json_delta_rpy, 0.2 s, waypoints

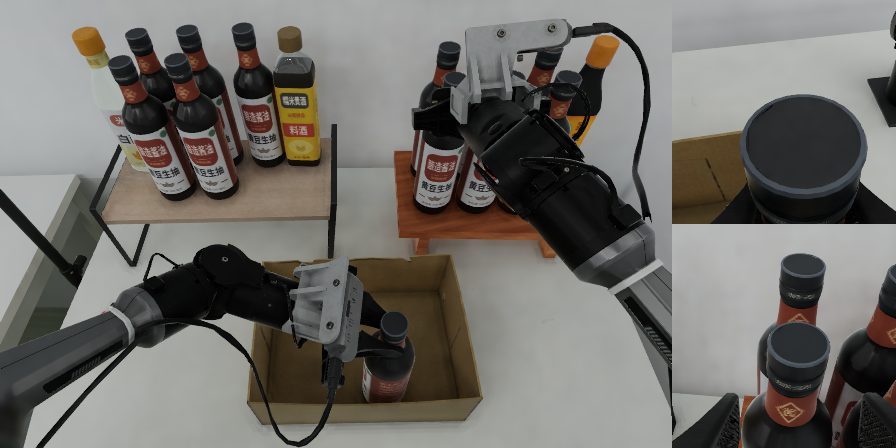R 448 -140 375, 92 1 -40, 4 -100 6, 50. L 207 -46 214, -10 -88 -46, -99 11 0, 28. Camera -1 -3 708, 61 4 -79, 2 -100 -4

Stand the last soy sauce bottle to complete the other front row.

{"right": {"position": {"x": 0.0, "y": 0.0, "z": -0.1}, "grip": 0.54}, "left": {"position": {"x": 14.0, "y": 7.9, "z": 52.4}, "rotation": {"roll": -3.5, "pitch": -2.0, "yaw": 12.2}, "grip": 0.14}}
